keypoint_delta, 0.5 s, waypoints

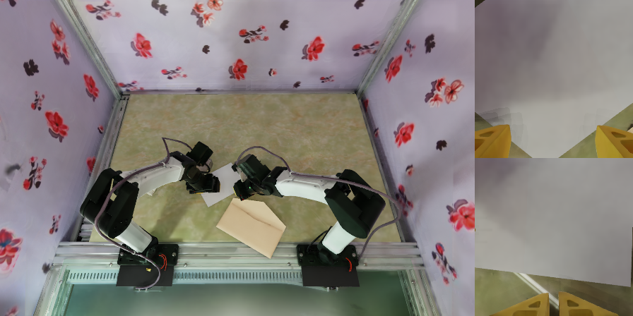R -3 894 386, -48 85 23, 79 30 54, 3. L -116 903 387, 28 96 4, 96 -28 -5, 50. Camera 937, -1 86 50, 100 1 0

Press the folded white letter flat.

R487514568490490512485492502 L494499506453518553464498464
